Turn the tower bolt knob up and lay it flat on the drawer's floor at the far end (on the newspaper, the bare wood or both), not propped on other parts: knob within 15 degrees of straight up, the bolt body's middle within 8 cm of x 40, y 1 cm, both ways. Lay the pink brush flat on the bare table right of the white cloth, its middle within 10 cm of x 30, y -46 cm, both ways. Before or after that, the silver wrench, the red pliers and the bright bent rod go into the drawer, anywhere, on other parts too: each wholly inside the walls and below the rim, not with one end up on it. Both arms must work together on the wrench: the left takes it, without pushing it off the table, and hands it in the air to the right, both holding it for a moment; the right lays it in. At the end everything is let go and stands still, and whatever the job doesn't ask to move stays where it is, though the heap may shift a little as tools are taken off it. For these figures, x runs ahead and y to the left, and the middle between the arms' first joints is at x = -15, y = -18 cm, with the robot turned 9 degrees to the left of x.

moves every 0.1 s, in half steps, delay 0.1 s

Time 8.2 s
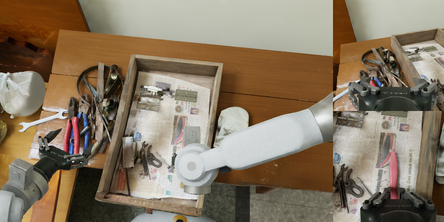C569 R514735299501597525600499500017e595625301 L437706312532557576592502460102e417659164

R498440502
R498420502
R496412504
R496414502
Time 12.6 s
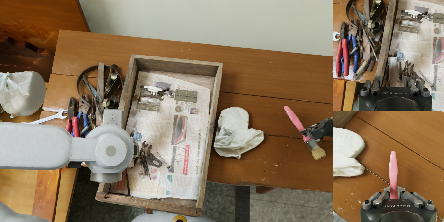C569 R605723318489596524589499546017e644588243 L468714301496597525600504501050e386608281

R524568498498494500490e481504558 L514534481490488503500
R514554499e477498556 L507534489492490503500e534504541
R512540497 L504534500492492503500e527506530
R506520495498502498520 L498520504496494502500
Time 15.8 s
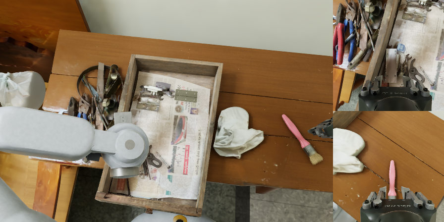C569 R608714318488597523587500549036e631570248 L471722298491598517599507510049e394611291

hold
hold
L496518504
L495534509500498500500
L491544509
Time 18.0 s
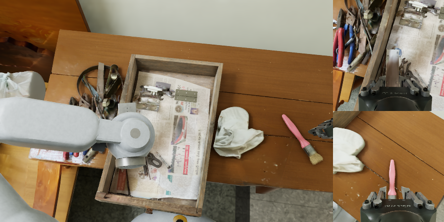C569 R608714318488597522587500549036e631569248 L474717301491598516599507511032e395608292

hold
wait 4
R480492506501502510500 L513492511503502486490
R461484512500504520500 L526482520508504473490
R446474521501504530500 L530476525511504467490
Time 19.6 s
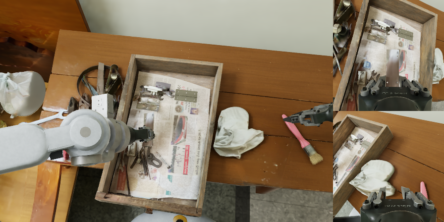C569 R585704324448582523581539543036e637577246 L487707311539588528592460500032e375616262

R459486518500504522500 L518492516504502480490
R442480521499504532500 L530484523509506469490
R459486516500502522500 L516494519506502477490
R461490516500504522500 L516494519504502478490
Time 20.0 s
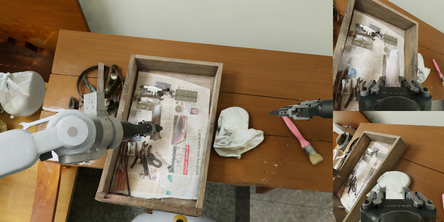C569 R574701327434571524573554541036e640583248 L492704315555578531583444495032e372619254

R442482521501504532500 L530486523507504469490
R459492512500502522500 L514494519504502480490
R459492514498504524500e511542511 L514498519506502477490
R442484521499506534500e512554519 L526488524509506467490
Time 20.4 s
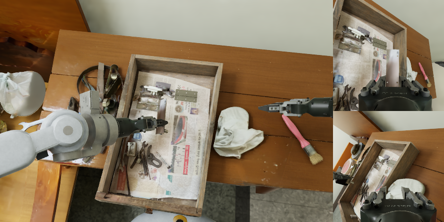C569 R565698330423559525564566540036e641590252 L497701319568565532571431490032e372619252

R434488522499506538500 L524494526509504463490
R434490520499504538500 L525494530511504463490
R434490520499504538500 L527498528509506465490
R434494520497506538500 L527496530509506465490
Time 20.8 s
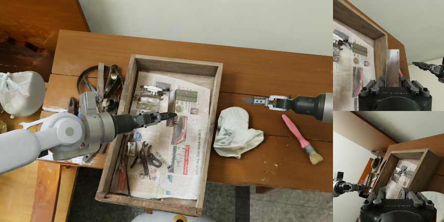C569 R552694334411536529545581537036e641601258 L504697323585542533549415481032e374620257

R431496518497504538495 L527496530511506465490e539496595
R435498516499504536495 L523502528509506467490e547498600
R459500512500502522500e490550525 L512506519506504481490
R467502509498502518500 L508506517505502484490
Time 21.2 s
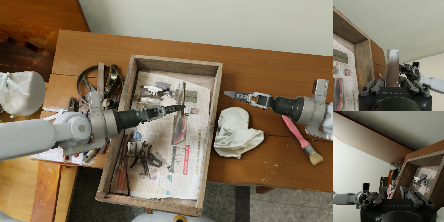C569 R539693337406512531524590535032e638613267 L510695328593517531526407474032e381620274

R465496515500502520500 L513498515504502480490
R463500509500502518500 L516500517506502481490e546504566
R471500511499502514500 L511500513505502486490e546496562
R484500505499502510500e480510526 L507504505503502494490
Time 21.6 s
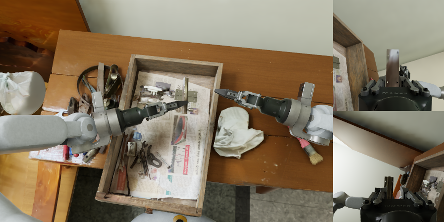C569 R532692339406500533512593535031e635620272 L513694331595504530513405470032e387623284

R486500505501502508500e478504526 L503502508503502494490
R486504503501500506500 L507498507503502490490e533502537
R486502503501500506500 L509498509503502490490e540498543
R488500505501500506500 L509502505503502492490
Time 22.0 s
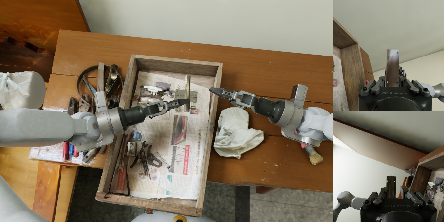C569 R529692340406495534507594535031e632623276 L515694333596497529506405468032e393623291

R488498505501500506500 L505500508503502492490
R489500507499502506500e484508518 L507500505503502492490e528506526
R488500505499502508500e484508518 L507498507503502492490e533502529
R492504499 L504502502
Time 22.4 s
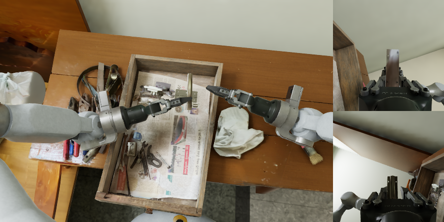C569 R527691341407490534502594534031e630625278 L516694334596490528500406467032e398624296

R500504500
hold
hold
hold
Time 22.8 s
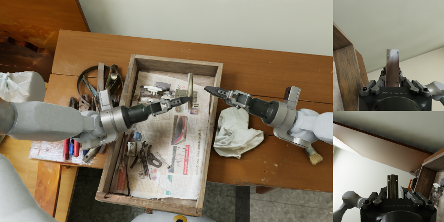C569 R526691341407489534501594534031e629625279 L516694334596489527499406466032e400625297

hold
R488500503
R474500504
R464498503
R466498501
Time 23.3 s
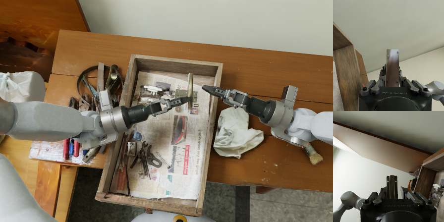C569 R524692342407489535502594534031e628626280 L516694334596489527499406466032e400625297

R472498501
R476498500
R484498501
R486498499
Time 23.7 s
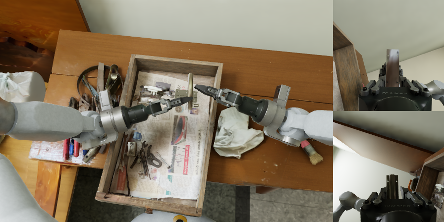C569 R519692342407489535502594534031e626626282 L516694334596489527499406466032e400625297

R488500499
R486498499
R484498499
R484498499
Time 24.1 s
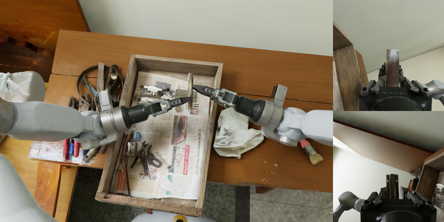C569 R517692342407489535502594534031e625627283 L516694334596489527499406466032e400625297

R490498499500500500469
R494500501500500500469
R496498500500500500480
R498500500500500500487
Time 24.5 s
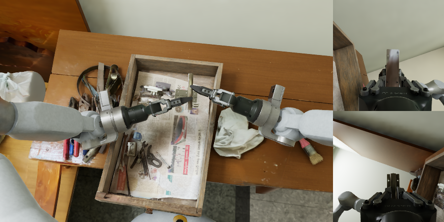C569 R515691342407489534502594534014e624627283 L516694334596489527499406466032e400625297

R498500500500500500487
R498500500500500500487
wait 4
L502498500500500500519
L502498500500500500519
L502498500500500500517
L500502500500500500506
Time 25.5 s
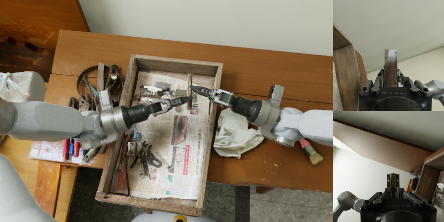C569 R515692342407490535502594534014e624627283 L517693334596489527499406466046e400625297

hold
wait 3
L478504496
L457506490
R499502510507494489490 L435510490503502508500
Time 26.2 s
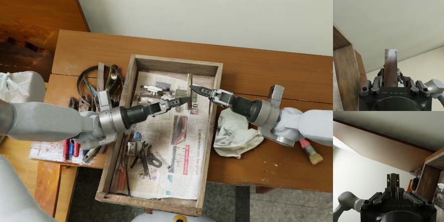C569 R515692342407489534502594534014e624627284 L514694333596488527498406466049e399624296

R498508518514488479490 L429506492505504514500
R498506518512490481490 L446500501505502512500
R499510516512490481490 L446502499507504511500e482466482
R497514514514486477490 L437502496509508515500e480462476
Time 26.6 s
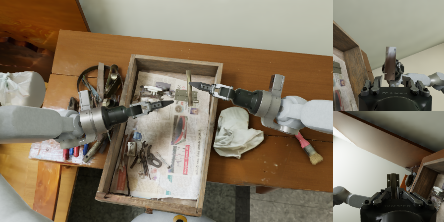C569 R514692345404497528509590542014e622622286 L502695332597495524504407462049e393619290

R500510520512490481490 L442504501507504513500
R498508520512490481490e470464521 L442504503507504515500
R497516516514488475490e466460523 L433504496510508517500
R497510516512488479490 L440502503509504515500
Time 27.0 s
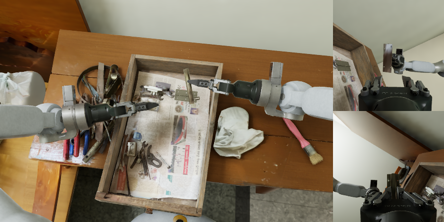C569 R514694348403509520518584551014e618616289 L490695330598504519512411456049e389613285

R500508518512488479490 L440502501507504513495
R500514518514488477490 L434502498508508517495e467486451
R500508520512490481490 L440502503507504515500e470492453
R500510518512490479490 L440500507509504513500
